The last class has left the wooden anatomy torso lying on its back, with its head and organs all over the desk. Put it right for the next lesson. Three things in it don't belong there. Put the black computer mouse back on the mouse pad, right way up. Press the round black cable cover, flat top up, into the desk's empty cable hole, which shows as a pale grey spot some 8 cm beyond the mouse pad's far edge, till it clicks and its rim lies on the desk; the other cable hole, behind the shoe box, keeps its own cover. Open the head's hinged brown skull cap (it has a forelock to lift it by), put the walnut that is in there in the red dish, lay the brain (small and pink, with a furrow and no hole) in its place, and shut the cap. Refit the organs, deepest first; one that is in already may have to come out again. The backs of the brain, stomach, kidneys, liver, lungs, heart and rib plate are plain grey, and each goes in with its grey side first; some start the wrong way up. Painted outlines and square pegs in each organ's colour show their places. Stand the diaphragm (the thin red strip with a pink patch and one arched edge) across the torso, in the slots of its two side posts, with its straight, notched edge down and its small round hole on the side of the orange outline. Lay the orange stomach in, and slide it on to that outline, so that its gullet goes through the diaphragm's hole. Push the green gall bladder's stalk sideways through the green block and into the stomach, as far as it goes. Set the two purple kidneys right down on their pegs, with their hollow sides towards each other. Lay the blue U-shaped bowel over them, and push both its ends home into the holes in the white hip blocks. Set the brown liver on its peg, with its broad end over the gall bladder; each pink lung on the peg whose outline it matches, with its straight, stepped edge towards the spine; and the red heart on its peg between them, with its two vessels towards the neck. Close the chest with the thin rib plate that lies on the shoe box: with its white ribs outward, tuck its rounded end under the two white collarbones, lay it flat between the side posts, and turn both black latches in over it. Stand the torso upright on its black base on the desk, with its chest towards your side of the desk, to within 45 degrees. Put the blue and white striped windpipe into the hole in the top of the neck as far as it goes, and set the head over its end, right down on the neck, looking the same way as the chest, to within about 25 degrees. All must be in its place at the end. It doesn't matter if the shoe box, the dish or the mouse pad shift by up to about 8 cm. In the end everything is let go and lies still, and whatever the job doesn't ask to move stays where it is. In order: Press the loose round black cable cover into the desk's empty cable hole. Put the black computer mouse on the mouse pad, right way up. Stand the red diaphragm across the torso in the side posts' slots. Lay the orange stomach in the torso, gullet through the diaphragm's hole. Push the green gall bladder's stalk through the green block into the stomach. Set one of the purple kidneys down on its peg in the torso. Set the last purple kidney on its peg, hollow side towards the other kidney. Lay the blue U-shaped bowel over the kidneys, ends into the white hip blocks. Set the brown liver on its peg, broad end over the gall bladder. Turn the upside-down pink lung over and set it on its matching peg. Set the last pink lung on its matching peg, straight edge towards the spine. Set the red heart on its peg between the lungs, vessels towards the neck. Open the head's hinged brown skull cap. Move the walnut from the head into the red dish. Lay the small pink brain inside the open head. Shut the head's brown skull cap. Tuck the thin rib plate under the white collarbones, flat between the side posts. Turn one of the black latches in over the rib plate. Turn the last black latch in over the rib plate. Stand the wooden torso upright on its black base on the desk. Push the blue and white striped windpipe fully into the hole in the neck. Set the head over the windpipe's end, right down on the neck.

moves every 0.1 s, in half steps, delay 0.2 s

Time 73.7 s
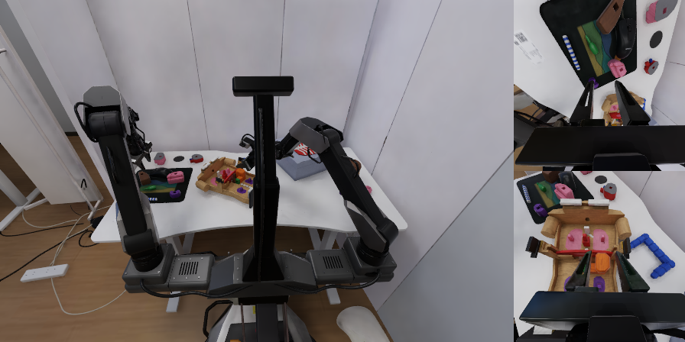C537 R484644448427556540548500588040 L392631426494596528519473595035

L470596521470448484500
L475590511474456488500
L481580506478466490500
L486560502485478495500
L487546503490486498500
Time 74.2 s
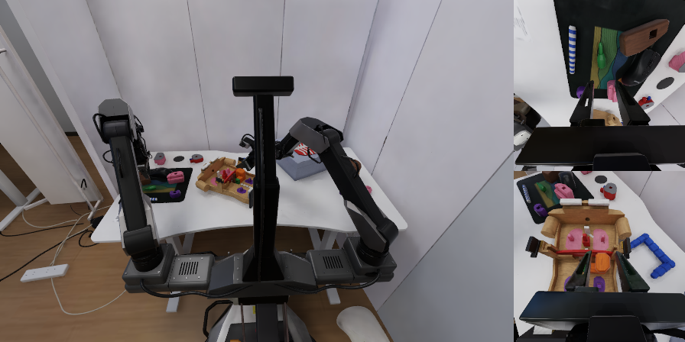C537 R484644448427556540548500588040 L386649431500600506475494597035

L493532501496492498500
L497524500
L497516500
L499514498
L499510498
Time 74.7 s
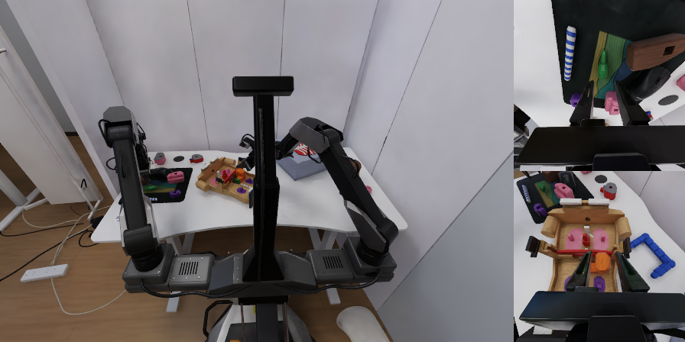C537 R484644448427556540548500588040 L385657432501600501467499594035

L500506497
L499504498
hold
hold
hold
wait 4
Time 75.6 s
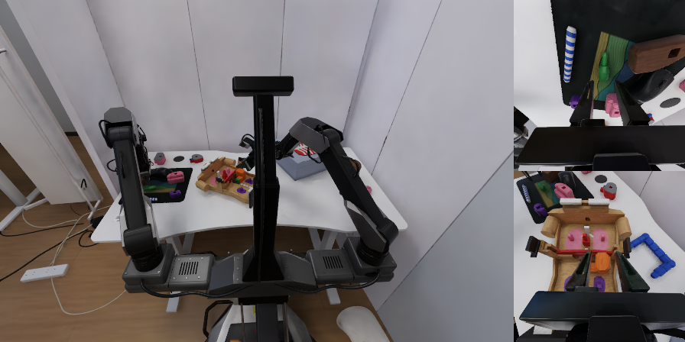C537 R484645448427556540548500588040 L385659431501600501466500594035

hold
L497516500498502501500
L497532500498504501500
L499536498
L502534496
L503524497
L503520497
L503514497
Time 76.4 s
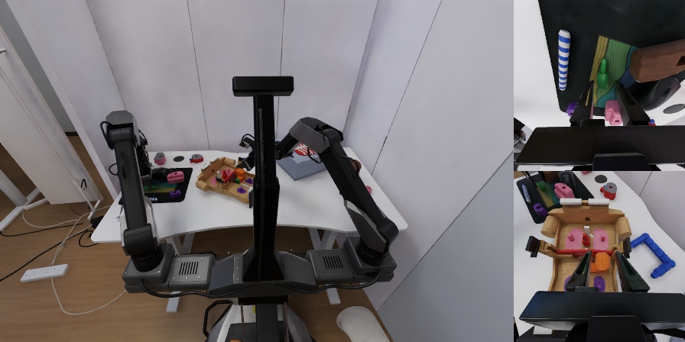C537 R484645448427556540548500588040 L384665432501600501467499594035

L502512499
L503508500
L502504499
L502502499500502500473
L502502499500502500473
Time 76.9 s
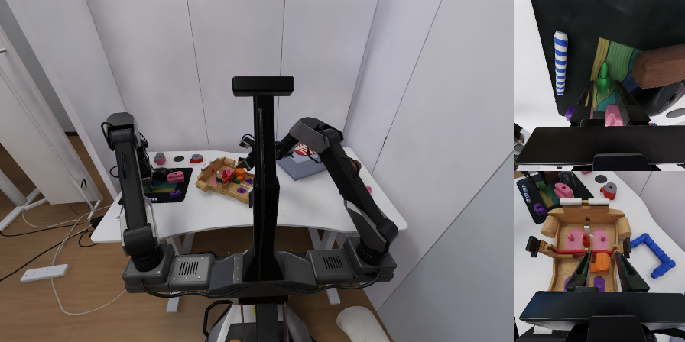C537 R484645448427556540548500588040 L384667432501600501467500594035

L504500499500502500486
L504500499500502500490
L502500499500502500490
L502500499500502500490
hold
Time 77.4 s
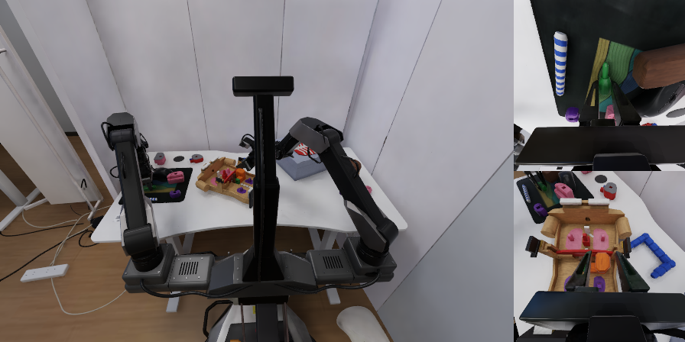C537 R484645448427556540548500588040 L384668432501600501467499594020

hold
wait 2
R529492496498504501500 L502476499
R557484495497508503500 L502452499
R592468496497514500500 L521434506494516500490
R609452498499518498500 L539426517494532500490
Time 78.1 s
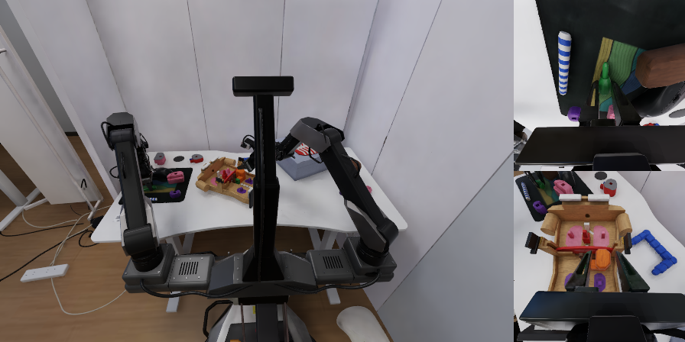C537 R488645447428557540549501587040 L385666430502600499468502595020

R617448488499522498500 L565438523495548497490
R619450484500524497500 L578448525495556497490
R618458477500524497500 L585456527496558495490
R618460474500526497500 L589460526499560496490
R617464470500526497500 L588466522500560494490
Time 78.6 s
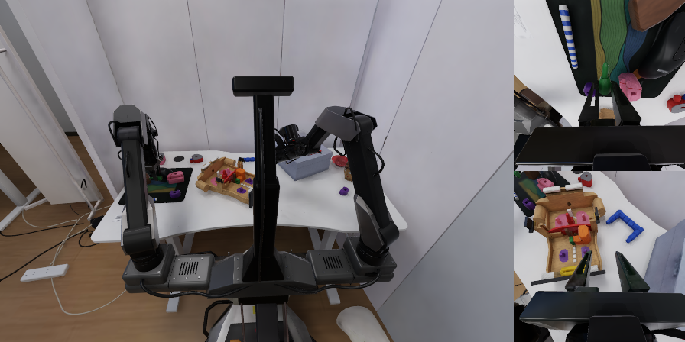C537 R514636444437559550563502577040 L397652432503600491503509600020

R616464465502526496500 L591468519502560496490
R616468460500528494500 L590468518503560497490
R617472454499530496500 L593470515505560496490
R614478448500532494500 L593472512506560495490
R613480447500532494500 L593472509506560495490
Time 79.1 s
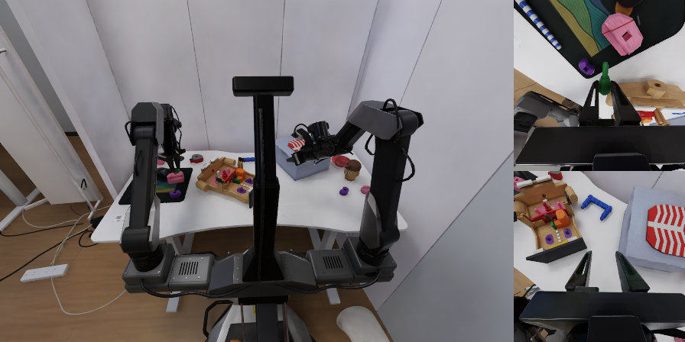C537 R543628436453562563580499560040 L418645436501599489554509584020

R609482442502534496500 L593472506506560495490
R612484443502536496500 L595474505507560496490
R609488437502538496500 L595480502507558496490
R611488435502542496500 L595482499509560495490
R602484438500542497500 L595488497509560495490
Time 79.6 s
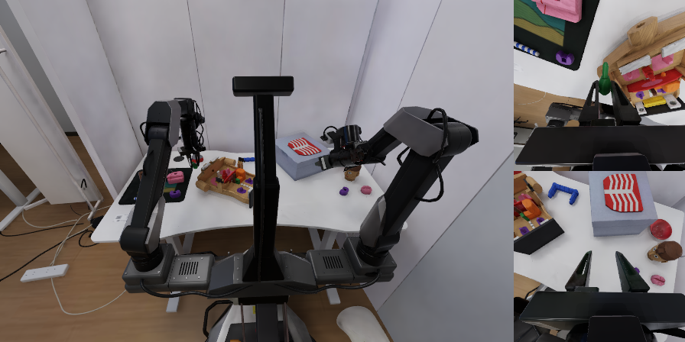C537 R571624423476563574594496534040 L439639437500600492589504545020

R598482442502542499500 L595490494510558496490
R576474460503536503500 L596494491510558496490
R560470474502530506500 L596498485509560495490
R539468490501520510500 L592514478507560496490
R529468496501516510500 L590528472507558499490
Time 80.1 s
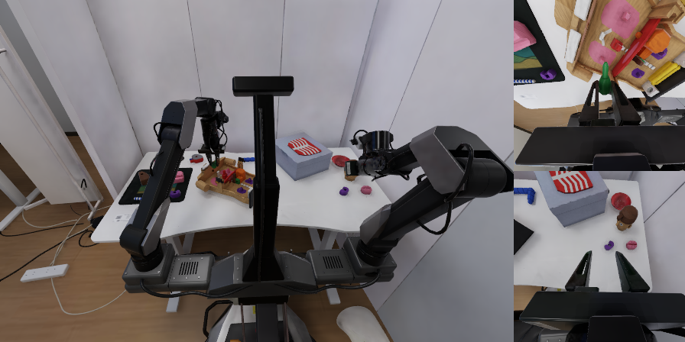C537 R594621409502564577600495501040 L461638435501600499600499494020

R516478500502510506500 L566540466501546502490
R507488502 L546546468498534501490
R501494502 L519542476497518503490
R498496501 L504534480497508503490
R498496501 L499526487
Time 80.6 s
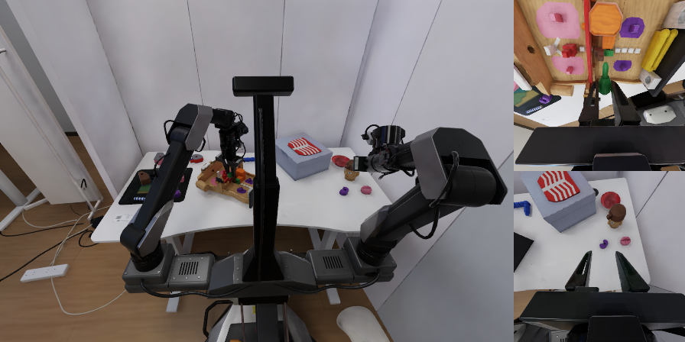C537 R599617408506565576600501491040 L476646429501600500589500455020

R497494503 L498520491498502501490
R500496503 L497516497
L497516500
L498512501
L498510501
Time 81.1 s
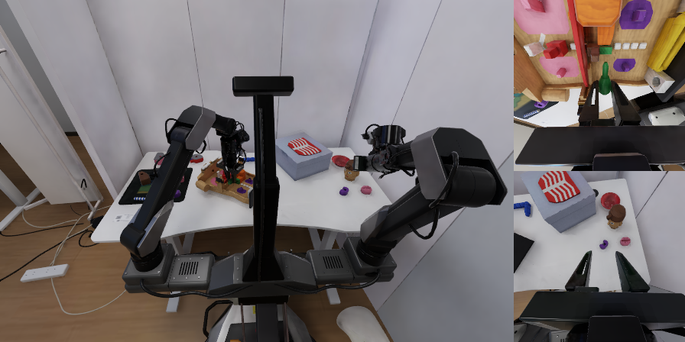C537 R599616408506565576600501491040 L476652426499600499588500453020

L500506503
hold
hold
hold
L500506500499498498490
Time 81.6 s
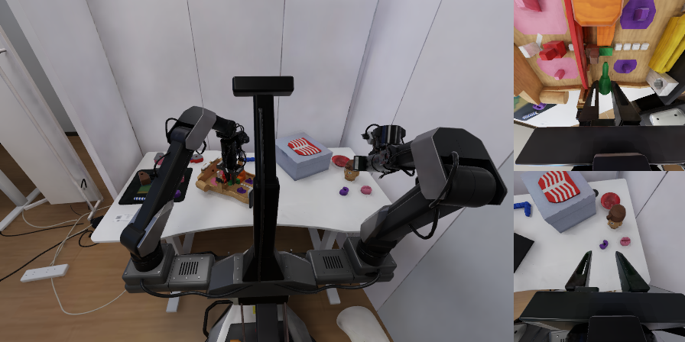C537 R599616408506565576600501491040 L476654426500600499588500452020

L502512499
L502512499
L499514498
L500514500
L499514498
L500514500
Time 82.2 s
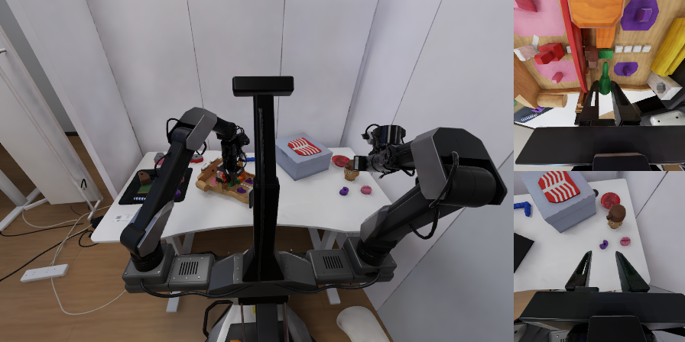C537 R599616408506565576600501491040 L477656426500600499588500452019

L500514500
L500512500
L499514498
L497516500
L497514500
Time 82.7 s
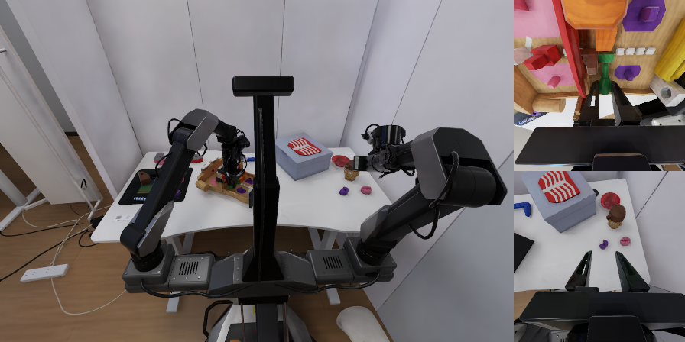C537 R599616408506565576600501491040 L477659426500600499588500452019

L497508500
hold
hold
hold
L498504501499500498490
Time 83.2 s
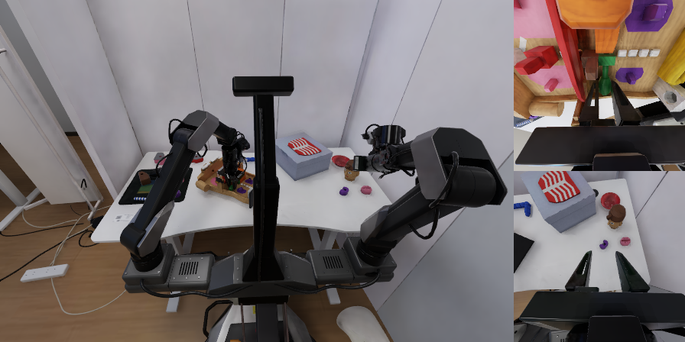C537 R599616408506565576600501491040 L477661426500600499588500453019

L498510501
L501508504
L502508509
L505508512
L507510515
L506510516
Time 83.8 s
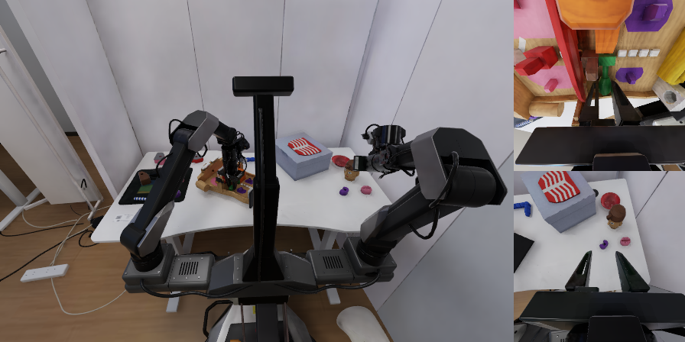C537 R599616408506565576600501491040 L477661426500600498588499452019

L506510516
L509510519
L511510522
L511510525
L511512522
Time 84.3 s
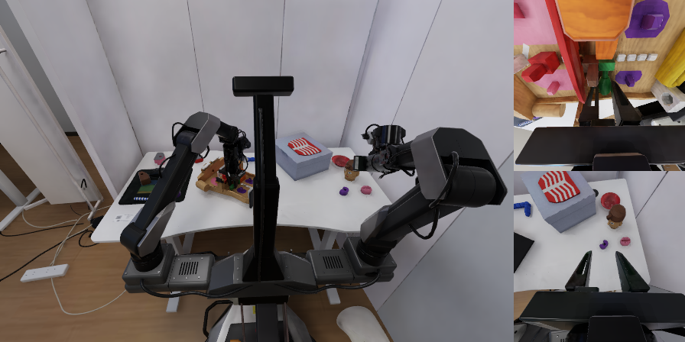C537 R599616408506565576600501491040 L478661428499600496588499452019

L509512519
L507512515
L501510504
L500510503
L500510503
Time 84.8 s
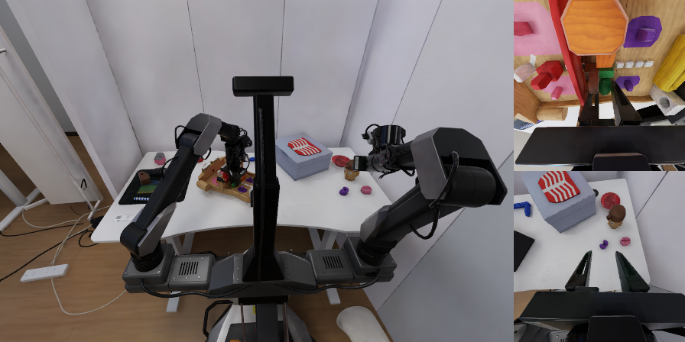C537 R599616408506565576600501491040 L479661431500600498588499452019

L498508501
L500508500
L500508500
L496506493
L490502485
L489500481498498501490
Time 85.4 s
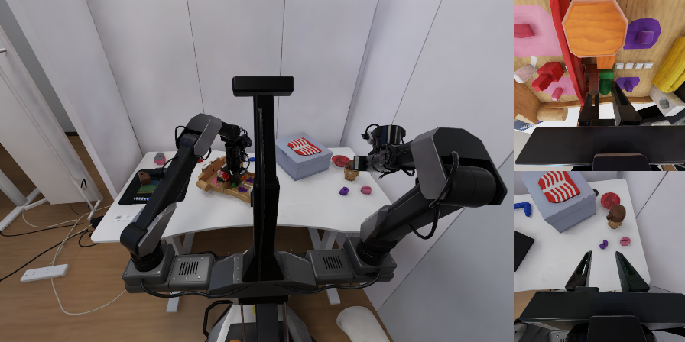C537 R599616408506565576600501491040 L480661432501600499588499452019

L489500478
L490498479
L491498481
L494498487
L496498490
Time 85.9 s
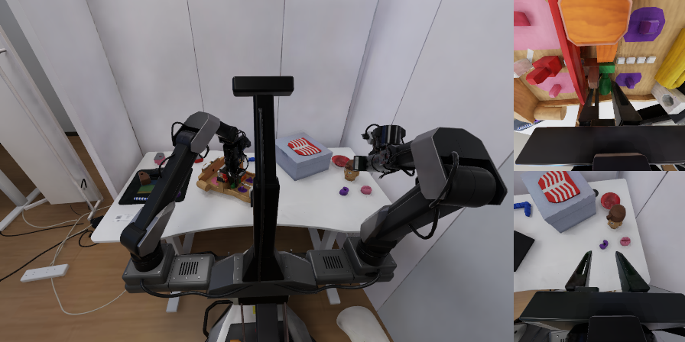C537 R599616408506565576600501491040 L479661430501600500588499453019

L499498493
L499498493
L498498494
L498498494
L499498496
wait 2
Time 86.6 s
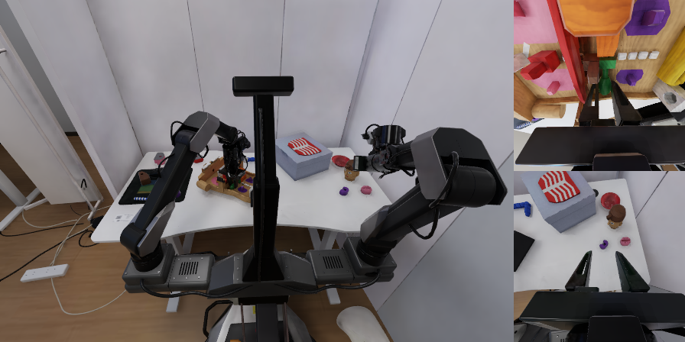C537 R599616408506565576600501491040 L478661428501600499588499453019

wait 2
L501504502
L500510503500502500490
L500508506
L501508507498502501490
L505508512
L505508514
L507508518
L509508519
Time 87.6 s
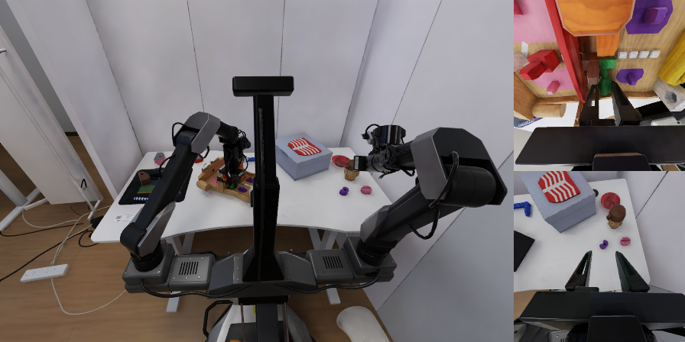C537 R599616408506565576600501491040 L478661428500600497588499453019

L508510522
L511510525
L512510526
L512512529
L507512520
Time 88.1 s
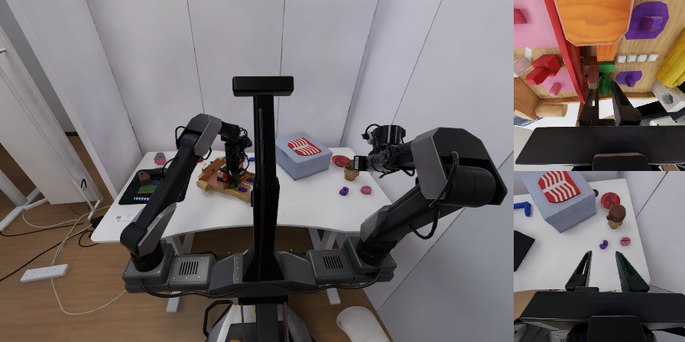C537 R599616408506565576600501491040 L479661430499600495588499453019

L501510507
L500508506
L498508504
L498510504
L498508504
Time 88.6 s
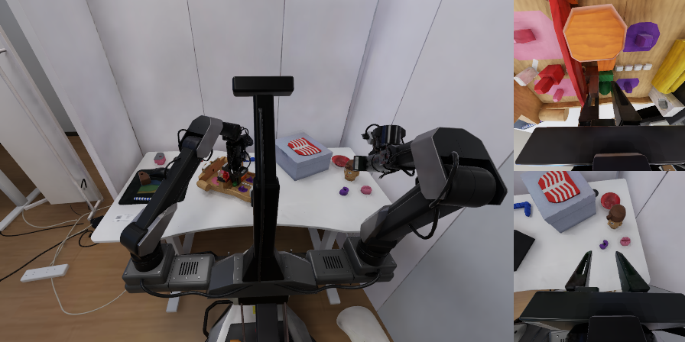C537 R599616408506565576600501491040 L480661433500600497588499452019

L498508504
L498508504
R510522523488516508504 L500508503500500500514
R519542547478532517500 L500508503500500500508
R520570565470542518500 L498484501
R519584568471546515500 L501456502
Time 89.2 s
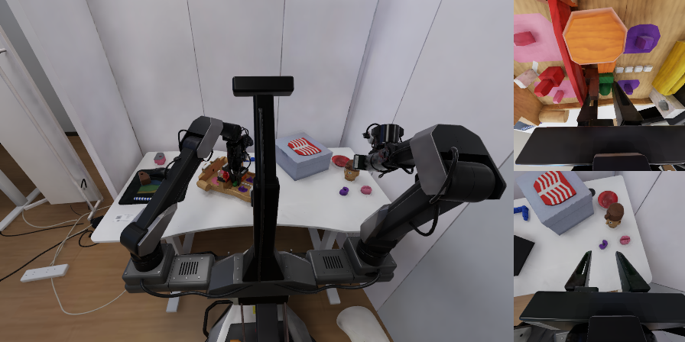C537 R600618411509568573598505483042 L480662433500600498588499452025

R510598563471544509500 L503442503
R507604560474546504500 L505438506
R501600547480538501500 L504456505
R497594537485530498500 L504476505
R498574523489522496500 L504486502
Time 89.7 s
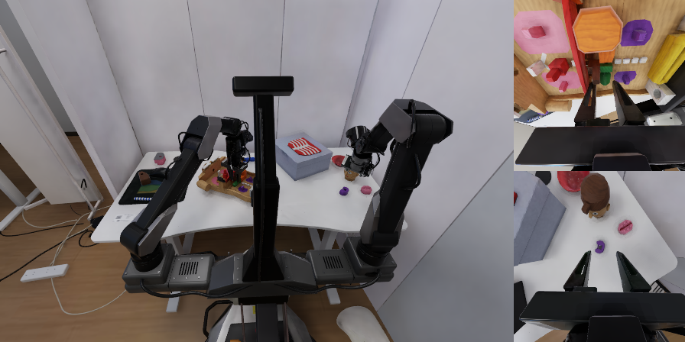C537 R604640425528583548581506442043 L480655433499600496588499452027

R496556517495514497500 L503490500
R498542507497508497500 L503490500
R497534503499504498500 L503490500
R500526500 L503492500
R502522496 L503494500
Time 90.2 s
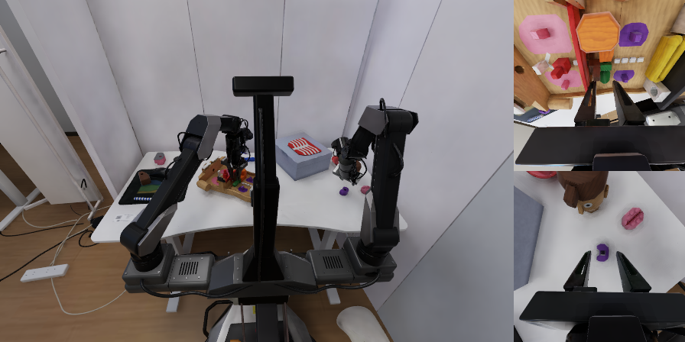C537 R604655430536585538571501430043 L480654433499600497588499452027

R500514497 L503494500
R500512497 L503496500
R500508497
R500504497
hold
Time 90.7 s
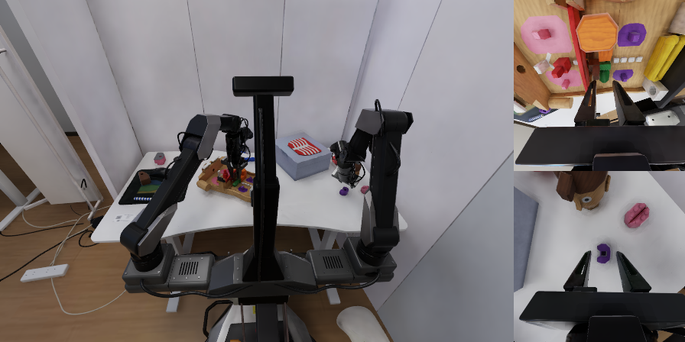C537 R604658430536585538571501429043 L480653433500600497588499452027

hold
R504518499
R506536498499504498500
R505542493
R503536495
R503524497
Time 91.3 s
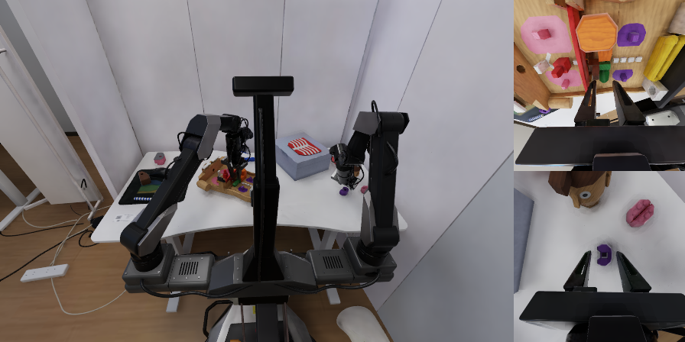C537 R604662430537585538570501429043 L480653433500600497588499452027

R503518497499500498500
R503514497
R503512497
R503506497
R503504497
